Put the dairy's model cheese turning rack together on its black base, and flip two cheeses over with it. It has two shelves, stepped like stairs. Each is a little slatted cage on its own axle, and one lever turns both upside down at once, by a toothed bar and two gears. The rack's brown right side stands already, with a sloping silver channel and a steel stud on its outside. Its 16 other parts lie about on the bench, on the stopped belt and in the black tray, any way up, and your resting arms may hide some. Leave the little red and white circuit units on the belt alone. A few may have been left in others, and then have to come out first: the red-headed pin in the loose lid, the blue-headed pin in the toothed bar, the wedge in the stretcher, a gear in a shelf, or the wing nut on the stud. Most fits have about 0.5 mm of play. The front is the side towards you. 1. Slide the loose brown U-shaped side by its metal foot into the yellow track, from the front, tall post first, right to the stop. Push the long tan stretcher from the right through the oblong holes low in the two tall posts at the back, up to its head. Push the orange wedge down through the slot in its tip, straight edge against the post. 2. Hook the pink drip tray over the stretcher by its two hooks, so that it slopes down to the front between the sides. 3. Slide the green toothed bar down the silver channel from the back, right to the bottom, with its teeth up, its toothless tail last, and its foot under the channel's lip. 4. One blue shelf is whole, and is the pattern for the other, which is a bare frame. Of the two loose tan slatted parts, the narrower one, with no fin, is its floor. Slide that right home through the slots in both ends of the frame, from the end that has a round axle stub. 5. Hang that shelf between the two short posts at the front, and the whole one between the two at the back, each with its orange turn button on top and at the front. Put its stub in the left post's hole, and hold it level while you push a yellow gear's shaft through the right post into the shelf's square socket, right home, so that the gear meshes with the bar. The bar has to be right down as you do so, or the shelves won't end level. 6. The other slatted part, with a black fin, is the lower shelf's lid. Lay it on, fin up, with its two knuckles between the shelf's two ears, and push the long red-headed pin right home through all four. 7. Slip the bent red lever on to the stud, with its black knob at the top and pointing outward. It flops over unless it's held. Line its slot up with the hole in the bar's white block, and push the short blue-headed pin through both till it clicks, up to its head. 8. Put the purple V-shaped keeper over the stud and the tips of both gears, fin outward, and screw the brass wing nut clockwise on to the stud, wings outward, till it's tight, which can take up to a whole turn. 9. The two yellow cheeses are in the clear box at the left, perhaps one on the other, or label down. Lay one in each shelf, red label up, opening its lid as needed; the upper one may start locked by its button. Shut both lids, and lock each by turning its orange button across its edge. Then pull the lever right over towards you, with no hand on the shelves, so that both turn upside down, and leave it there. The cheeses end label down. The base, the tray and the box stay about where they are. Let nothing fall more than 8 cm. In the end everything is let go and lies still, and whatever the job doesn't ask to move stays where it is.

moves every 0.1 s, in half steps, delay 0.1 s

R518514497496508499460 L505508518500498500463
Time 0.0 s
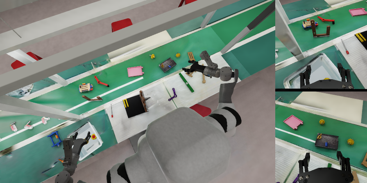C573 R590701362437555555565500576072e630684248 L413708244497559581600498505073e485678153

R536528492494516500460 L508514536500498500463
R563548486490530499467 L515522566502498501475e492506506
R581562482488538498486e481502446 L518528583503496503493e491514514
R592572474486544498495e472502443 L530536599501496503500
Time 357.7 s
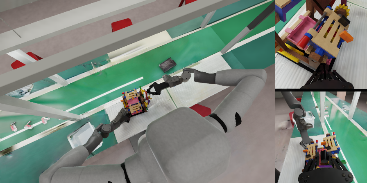C573 R518698307408526469468499595023e640635305 L487751277557566549575481437005e417647201

R505502485 L493514489
R505502483 L493514489
R505502483 L493514489
R505502483 L493514489
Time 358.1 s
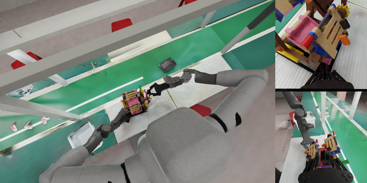C573 R519697305408526469468499595023e641634304 L487751277557566549575481437005e417647201

R505504483 L493514489
R506504481 L493512489
R505504483 L493512489
R505504483 L493512489
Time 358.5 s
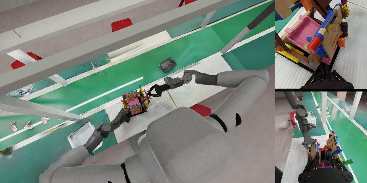C573 R519697303408526469468499595023e642634303 L487751277557566549575481437005e417647201

R505504483 L493512489
R505504483 L493512489
R505504483 L493512489
R507504483 L493510489
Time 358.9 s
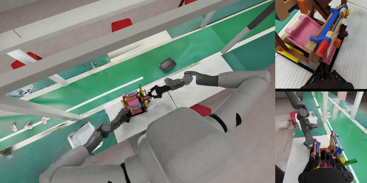C573 R520697301409526469467499595023e642634302 L487751277557566549575481437005e417647201

R507506483 L493510489
R505504485 L493510489
R504502487 L493512489
R504502487 L493512489
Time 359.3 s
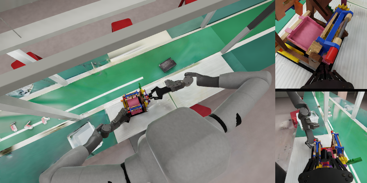C573 R521698299409526469467499595023e643633301 L487751277557566549575481437005e417647201

R505502485 L493512489
R505502485 L493514489
R504502489 L493514489
R504504489 L493514489
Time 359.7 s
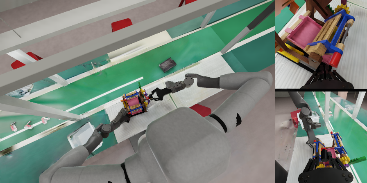C573 R522698297409526469467499594023e644633301 L487751277557566549575481437005e417647201

R504504487 L493514489
R504502487 L493514489
R504502487 L493514489
R504504487 L493512489
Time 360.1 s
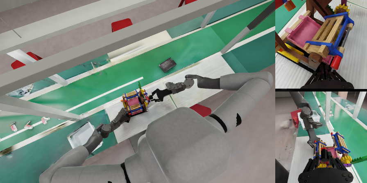C573 R522699296409526469467499594023e644633300 L487751277557566549575481437005e417647201

R504502489 L493512489
R503502490 L493512489
R504502489 L493512489
R504504489 L493512489
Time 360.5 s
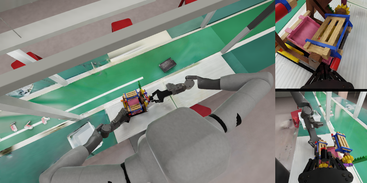C573 R523700294409526469467499595023e644633300 L487751277557566549575481437005e417647201

R504504489 L493512489
R504504489 L493512489
R504502489 L493510489
R504502489 L493510489
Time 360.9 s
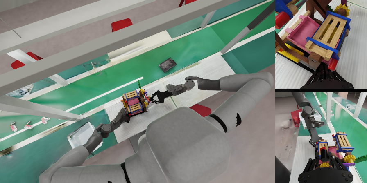C573 R523700293409526469467499595023e645633300 L487751277557566549575481437005e417647201

R504504489 L493512489
R504504489 L493512489
R504502489 L493512489
R504502489 L493512489
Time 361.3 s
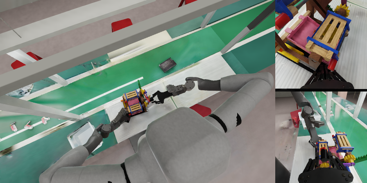C573 R523700293408526469468499595023e645633299 L487751277557566549575481437005e417647201

R504504489 L493514489
R503502490 L493514489
R503502490 L493514489
R503502490 L493514489
R503502490 L493514489
R500502492 L493514489
R500502494 L493514489
R502502494498496499514 L493514489
R502502494498496499514 L493514489
R499502497500500500508 L493514489
L493514489
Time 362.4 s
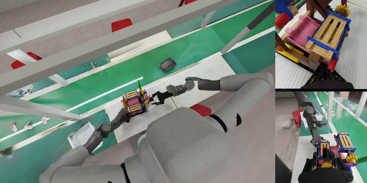C573 R524701292409526468466500594035e645633300 L487751277557566549575481437005e417647201

L493514489
L493514489
L493514489
R511496504 L493506489
R523494507 L493498489
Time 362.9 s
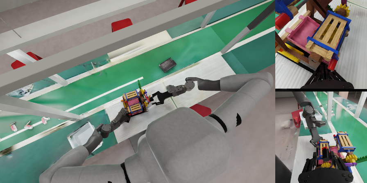C573 R524701292409526468467500594035e645633299 L487751277557566549575481437005e416646200

R537488516 L479480479
R546484521 L469466471
R548484521 L468460475
R543484522 L472462476
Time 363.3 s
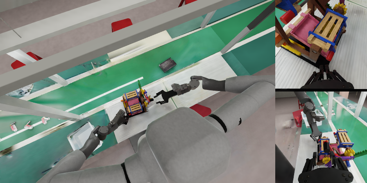C573 R532699294409526467466501594036e648630295 L483747273556568547576481438006e416642195

R524488516 L485478487
R507494511 L496492499
R498496506
R498496506
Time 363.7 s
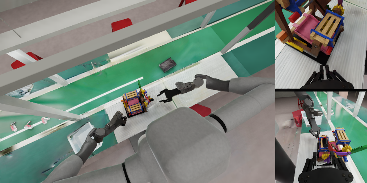C573 R536698296409527468467500594036e651628291 L480743271556568548576481438006e417639190

R499496504
R499496504
R499496504
R499496504
R499496504
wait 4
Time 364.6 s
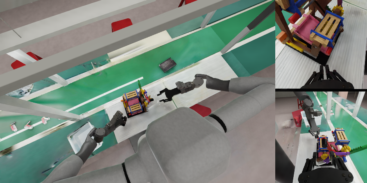C573 R536697296409526468467500594036e651628291 L480743271556568548576481438006e417639190

hold
hold
hold
hold
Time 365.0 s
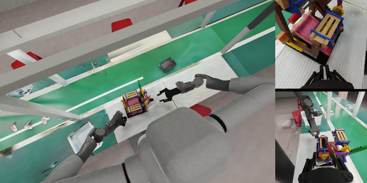C573 R536697296409526468467500594036e651628291 L480743271556568547576481438006e417639190

hold
hold
hold
hold
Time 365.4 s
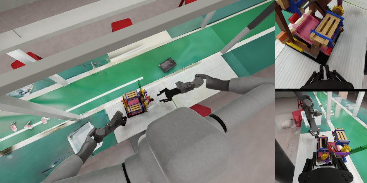C573 R536697296409526468467500594036e651628291 L480743271556568547576481438006e417639190

done
